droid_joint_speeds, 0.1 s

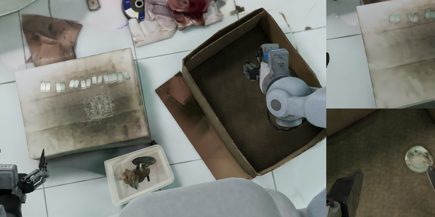R joints -19 31 -70 98 98 4 40, 415 -305 94, 52 -5 -85, -8 -100 0, 56. L joints 128 -64 -50 -123 -26 6 11, 274 326 260, 81 -15 -56, -19 -98 0, 101. Camera 103 22 1440, 17 -3 -98, -19 -98 0

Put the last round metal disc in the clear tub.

[-0.11, 0.14, 0.07, -0.51, -0.01, 0.00, -0.34, 0.44, 0.00, 0.00, 0.00, 0.00, 0.00, 0.00, 0.00, 0.00]
